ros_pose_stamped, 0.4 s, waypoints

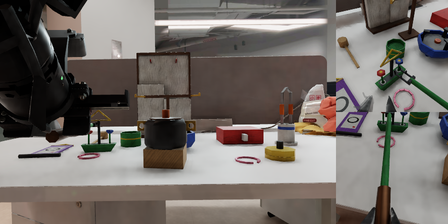R 250 135 86, 86 19 -47, 22 -98 0, 14. L 415 263 146, 77 -53 -34, -57 -82 1, 14. Camera -32 -14 118, 100 3 -3, 3 -100 -2
right_pose: {position: {x: 0.2496, y: 0.1353, z: 0.0858}, orientation: {x: -0.852, y: -0.093, z: -0.512, w: 0.057}}
right_gripper: {position: 0.0139}
left_pose: {position: {x: 0.4153, y: 0.2627, z: 0.1456}, orientation: {x: 0.784, y: -0.242, z: 0.546, w: 0.173}}
left_gripper: {position: 0.0140}

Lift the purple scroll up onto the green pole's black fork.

right_pose: {position: {x: 0.2567, y: 0.1346, z: 0.0942}, orientation: {x: -0.845, y: -0.077, z: -0.527, w: 0.051}}
right_gripper: {position: 0.0000}
left_pose: {position: {x: 0.4151, y: 0.2630, z: 0.1455}, orientation: {x: 0.784, y: -0.244, z: 0.543, w: 0.174}}
left_gripper: {position: 0.0144}
